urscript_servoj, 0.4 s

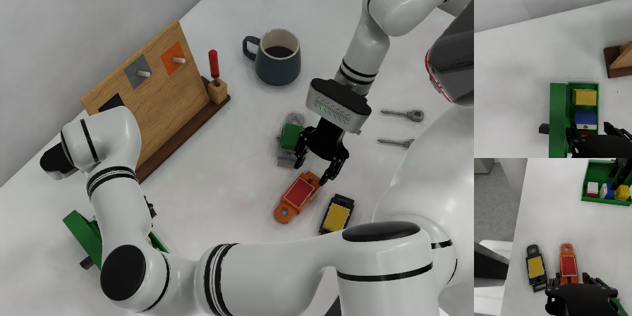R joints 35 95 43 91 65 -58 -221, 240 -42 61, -2 42 -91, 100 4 0, 46. L joints -50 -91 -62 -57 -61 82 163, 388 254 70, -3 1 -100, -15 -99 -1, 58. Camera -31 463 1079, 33 -37 -87, -75 -66 0
servoj([0.6067, 1.6566, 0.7572, 1.5879, 1.1311, -1.0081, -3.8524]) # right
rq_move(65) # right
servoj([-0.8790, -1.5834, -1.0801, -0.9972, -1.0722, 1.4266, 2.8418]) # left
rq_move(17) # left

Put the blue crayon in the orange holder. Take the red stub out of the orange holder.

servoj([0.6060, 1.7036, 0.7374, 1.5205, 1.1146, -0.9724, -3.8810]) # right
rq_move(60) # right
servoj([-0.8761, -1.6256, -1.0632, -0.9195, -1.0560, 1.3659, 2.8858]) # left
